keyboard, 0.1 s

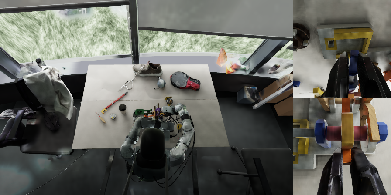R 161 1103 415, -64 77 -3, -6 0 100, 10. L 139 1096 311, -15 96 23, -99 -14 -4, 11. Camera 1154, 2 89 46, 100 -2 0

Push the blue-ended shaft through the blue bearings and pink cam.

R> x10 L> x11
